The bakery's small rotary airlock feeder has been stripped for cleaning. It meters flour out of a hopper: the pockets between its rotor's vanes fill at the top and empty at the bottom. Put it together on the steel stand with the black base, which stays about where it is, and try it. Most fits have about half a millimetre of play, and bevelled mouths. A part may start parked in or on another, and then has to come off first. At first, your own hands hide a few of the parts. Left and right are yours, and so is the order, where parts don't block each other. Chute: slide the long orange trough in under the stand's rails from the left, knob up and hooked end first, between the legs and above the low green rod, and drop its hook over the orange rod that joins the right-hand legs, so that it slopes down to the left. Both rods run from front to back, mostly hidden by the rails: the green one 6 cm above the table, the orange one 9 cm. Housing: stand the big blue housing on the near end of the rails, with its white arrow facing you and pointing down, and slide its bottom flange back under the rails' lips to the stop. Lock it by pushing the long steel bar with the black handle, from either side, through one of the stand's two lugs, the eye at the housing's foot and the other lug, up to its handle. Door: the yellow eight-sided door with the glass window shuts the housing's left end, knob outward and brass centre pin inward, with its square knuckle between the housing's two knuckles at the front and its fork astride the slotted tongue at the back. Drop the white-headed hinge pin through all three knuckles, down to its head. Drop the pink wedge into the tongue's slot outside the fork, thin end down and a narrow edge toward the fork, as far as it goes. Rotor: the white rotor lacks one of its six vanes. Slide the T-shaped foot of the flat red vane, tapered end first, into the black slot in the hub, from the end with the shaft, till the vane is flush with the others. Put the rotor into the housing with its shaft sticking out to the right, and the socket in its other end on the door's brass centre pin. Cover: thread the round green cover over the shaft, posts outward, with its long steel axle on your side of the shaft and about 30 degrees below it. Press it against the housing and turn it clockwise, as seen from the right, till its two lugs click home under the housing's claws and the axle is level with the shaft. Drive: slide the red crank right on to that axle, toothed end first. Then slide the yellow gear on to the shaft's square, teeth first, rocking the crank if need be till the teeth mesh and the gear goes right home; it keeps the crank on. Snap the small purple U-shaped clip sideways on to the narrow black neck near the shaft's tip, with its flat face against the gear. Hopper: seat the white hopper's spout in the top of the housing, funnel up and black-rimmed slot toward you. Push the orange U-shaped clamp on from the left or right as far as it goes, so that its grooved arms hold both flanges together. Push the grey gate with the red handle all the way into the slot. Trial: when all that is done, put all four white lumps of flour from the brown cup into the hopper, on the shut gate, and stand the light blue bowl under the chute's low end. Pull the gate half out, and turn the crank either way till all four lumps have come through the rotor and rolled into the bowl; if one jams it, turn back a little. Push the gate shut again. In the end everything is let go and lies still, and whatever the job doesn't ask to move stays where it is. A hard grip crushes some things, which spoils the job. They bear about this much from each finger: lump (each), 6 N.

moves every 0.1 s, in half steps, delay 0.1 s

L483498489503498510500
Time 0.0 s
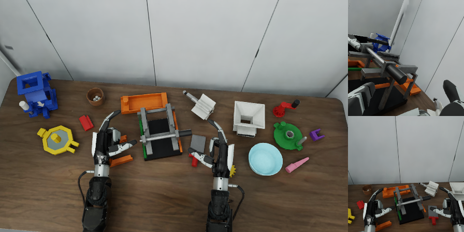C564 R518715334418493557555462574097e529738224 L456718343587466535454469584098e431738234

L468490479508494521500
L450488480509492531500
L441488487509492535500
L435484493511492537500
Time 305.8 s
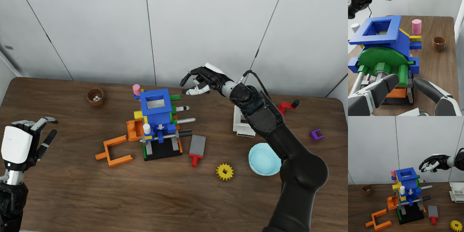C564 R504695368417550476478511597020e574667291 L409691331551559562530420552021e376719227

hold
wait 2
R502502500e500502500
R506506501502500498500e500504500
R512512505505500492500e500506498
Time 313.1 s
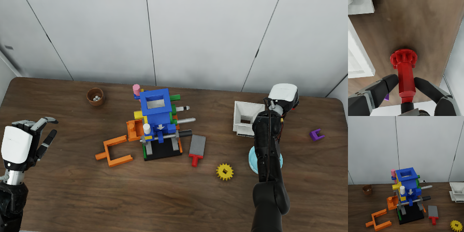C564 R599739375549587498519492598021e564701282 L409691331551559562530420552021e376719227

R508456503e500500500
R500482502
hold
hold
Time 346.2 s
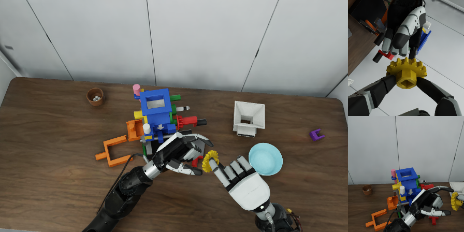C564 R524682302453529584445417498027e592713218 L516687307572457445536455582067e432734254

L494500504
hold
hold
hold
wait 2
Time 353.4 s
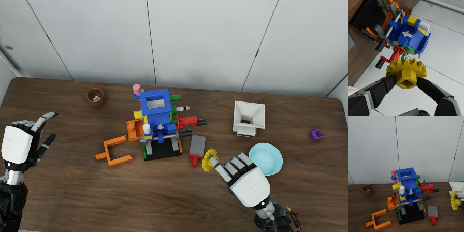C564 R523683303448535578451413507027e593713219 L409691331552559562530420551067e374718227

R494504547469492515490
R496504552469492513490
R499504556467492509490
R503502560466492507490
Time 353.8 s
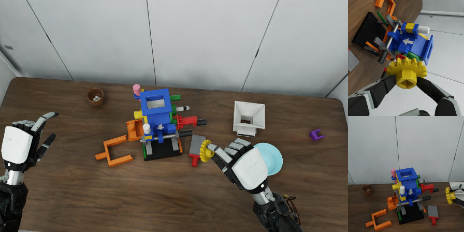C564 R522684312438546564461412525027e593712227 L409691331552559562530420551067e374718227

R505500560468492505490
R505502560468492505490
R505504558466492505490
R505506558466494505490
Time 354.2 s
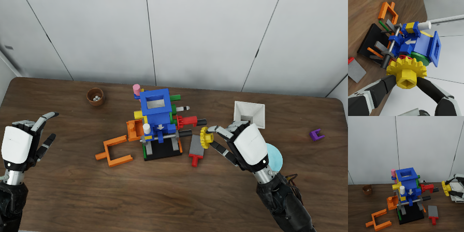C564 R522685322431556547464418544027e595707238 L409691331552559562530420551067e374718227

R507506556466494503490
R507508554466496503490
R506510550466498503490
R504512548464498505490
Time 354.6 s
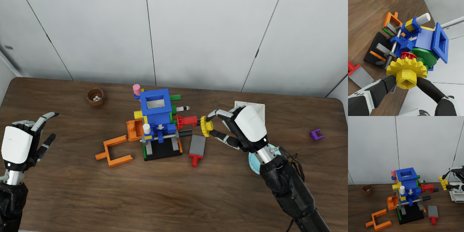C564 R523687332427562528465430562027e596702248 L409691331552559562530420551067e374718227

R506514544464498505490
R506512544464498505490
R503514540464500505490
R503514538464502505490
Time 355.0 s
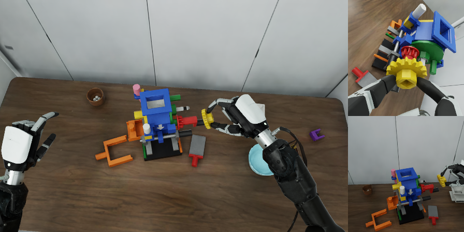C564 R525690340424564511466447578027e595698256 L409691331552559562530420551067e374718227

R499516534462502507490
R499516532462502507490
R497516530464502507490
R496516528464502507490
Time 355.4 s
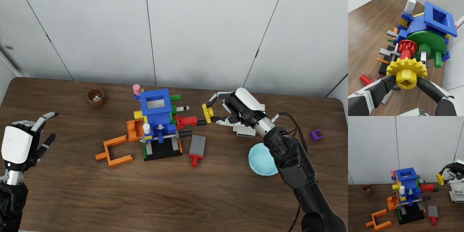C564 R525694346421561495470467590027e592694263 L409691331552559562530420551067e374718227

R494516529464504507490
R494516527462506507490
R490516523462506507490
R488516523464506507490e489466537
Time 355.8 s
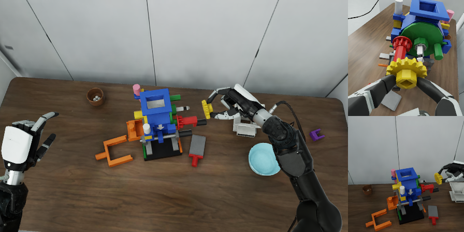C564 R525698351417554484475490596027e590691269 L409691331552559562530420551067e374718227

R486516521466506507490e503434536
R490518521470506501490
R502516518480506496490
R501508516486506497490
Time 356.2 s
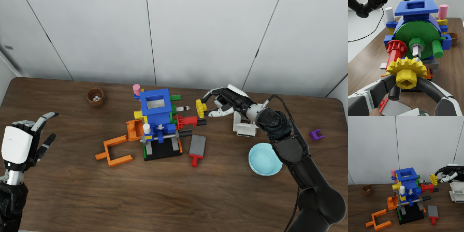C564 R521702353414543474477512597027e589682275 L409691331552559562530420551068e374718227

R495508510486504499490e498454520
R495510510486504497490
R495510510486504497490
R493506511486504499490
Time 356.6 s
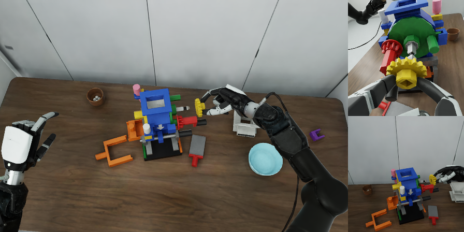C564 R520704355413540472480522595027e588675279 L409691331552559562530420551068e374718227

R497504506494502499490
R500502504
hold
hold
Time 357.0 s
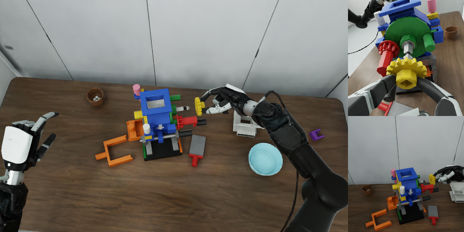C564 R520704356412539472482526595027e587671281 L409691331552559562530420551068e374718227

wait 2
R496498502496502498490
R492498503492502497490
R488498501494500497490
R488498501
R488502499
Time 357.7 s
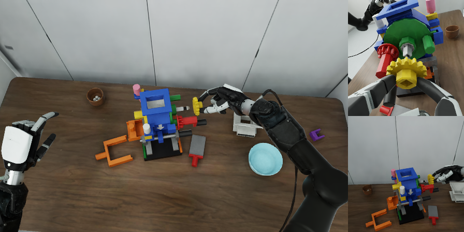C564 R518704356412539471483530594027e586667282 L409691331552559562530420551068e374718227

R492502497e498474504
R492502495e500476504
R498502496
hold
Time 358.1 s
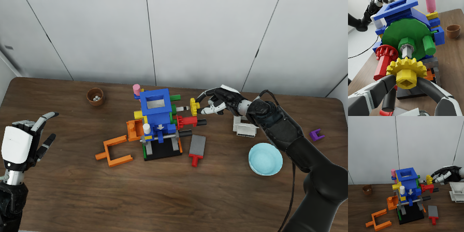C564 R516705356413539471483531593027e585664283 L409691331552559562530420551068e374718227

hold
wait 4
R498500500
R498502500502502502490
R494502501
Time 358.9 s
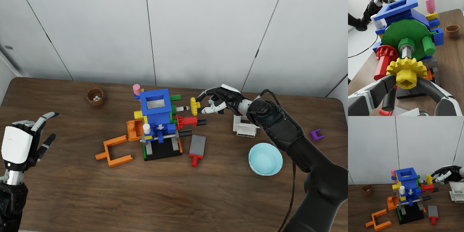C564 R517704356413539471483530594027e586663283 L409691331552559562530420551068e374718227

R490502497e497476506
R490502497e495470508
R492504497
R492500499
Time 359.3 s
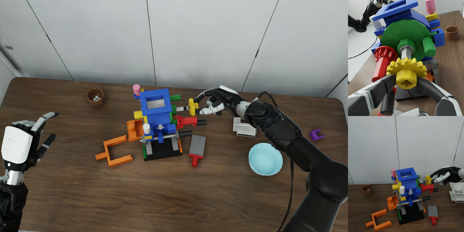C564 R515705356412538472483530594027e585661284 L409691331552559562530420551068e374718227

R488498499
R488500497e491474509
R488502497e489470511
R490504497
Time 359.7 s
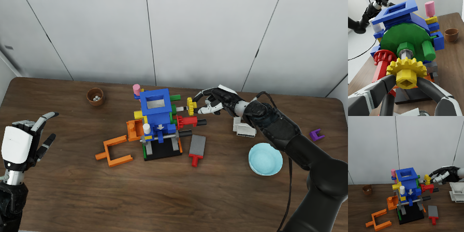C564 R514705356411538473484530594027e584659285 L409691331552559562530420551068e374718227

R488502499
R488500499
R490500497e493490507
R494502497e494490504
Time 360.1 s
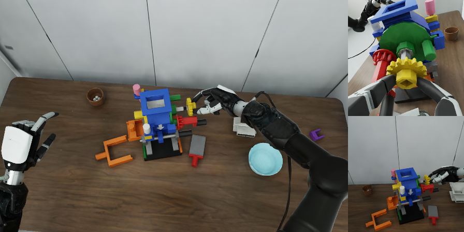C564 R513705356412539473484530594027e584656285 L409691331552559562530420551068e374718227

R494500499
R494500501
R494500501
R496502498
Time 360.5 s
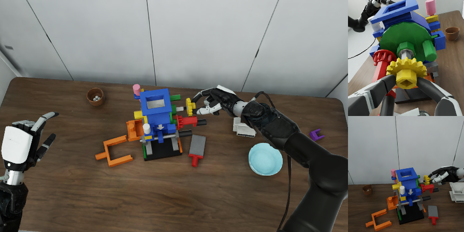C564 R513705355412539473484530594027e583655286 L409691331552559562530420551068e374718227

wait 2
R494500499494500499490
R490500499488500497490
R488500499488498497490
R490498499492498499490e479470514
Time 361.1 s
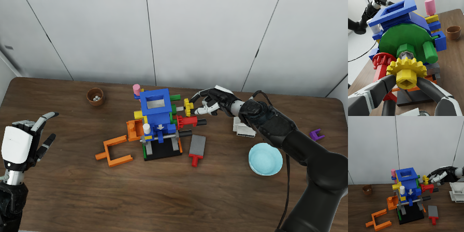C564 R511705355412538471484534593027e582654287 L409691331552559562530420551068e374718227

R492498501492500499490e479466512
R494500499494498495490
R494498499
R492498499
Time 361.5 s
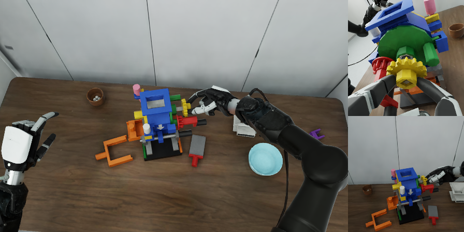C564 R509705355413538468484539591027e578649289 L409691331552559562530420551068e374718227

R492500499e487478507
R492500499e485474507
R494498499
R492500499
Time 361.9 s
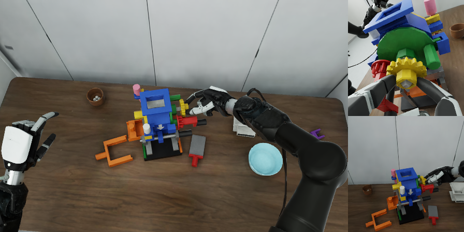C564 R507705355413537468484540590027e576647290 L409691331552559562530420551068e374718227

R492498499
R492498499
R492498499e486482505
R492500499e484480505
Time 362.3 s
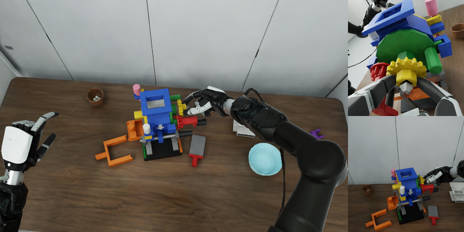C564 R505705354413537468484540590027e575646291 L409691331552559562530420551068e374718227

R492500499
R492500499
R492498499
R492498499
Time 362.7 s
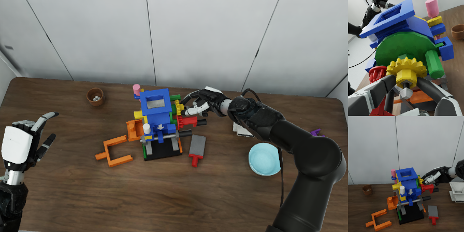C564 R504705354413538468484540590027e573644292 L409691331552559562530420551068e374718227

R494500499
R496500498e492492503
R496500498e492492503
R496500498
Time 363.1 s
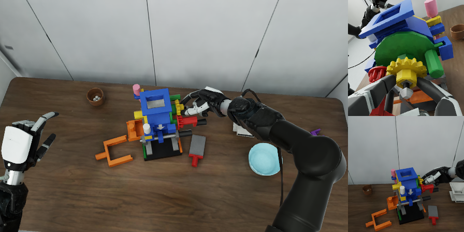C564 R504705354413538469485540590027e572643292 L409691331552559562530420551068e374718227

R496500498
R496502498
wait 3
R500500500
R502500500
R502500500500500500514
R502500500500500500510
R502500500500500500506
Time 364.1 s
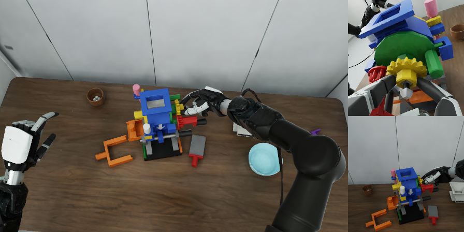C564 R503705354413538469485540590027e572642292 L409691331552559562530420551068e374718227

hold
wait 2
R506484503
R511466509
R513452515
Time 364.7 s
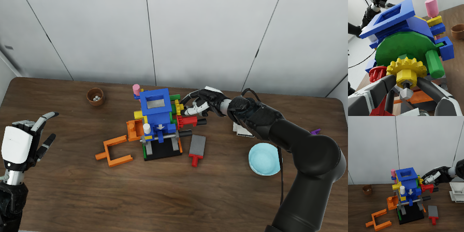C564 R504704354414538467484541590027e572642292 L409691331552559562530420551068e374718227

R514442519
R511448517504502504500
R509464511504502504500e499476494
R511488507e498486498
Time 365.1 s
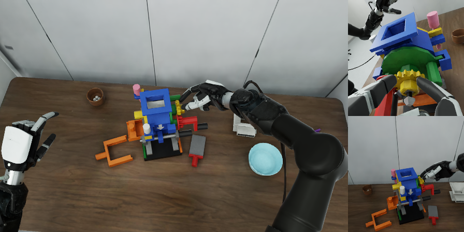C564 R503697356414538467483540590028e571638291 L409691331552559562530420551068e374718227

R512502503
R510500503
R508498503
R508500501
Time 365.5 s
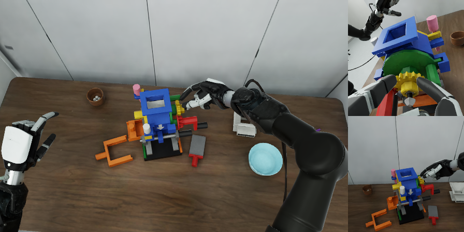C564 R504696356413538467483539590028e571637291 L409691331552559562530420551068e374718227

R504500502
hold
R524494502514498497521
R545488504525492492521
R565492513533492487512
R574498520533492485505
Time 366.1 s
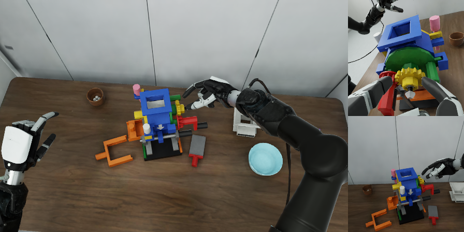C564 R509695356416544468480530593043e574636289 L409691331552559562530420551068e374718227

R578506519531494485500
R582514515529496484500
R559514509519498488500
R557516507517500487500e531520481
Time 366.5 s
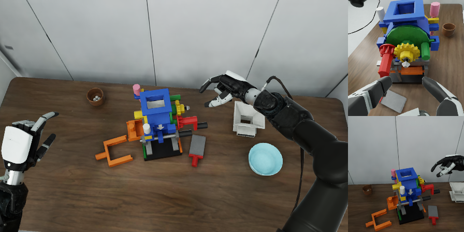C564 R522695359422558474477512597044e579637286 L409691331552559562530420551068e374718227

R565520507521498482500e534524479
R561514507517500487500
R567518504517500485500
R570522502518498480500
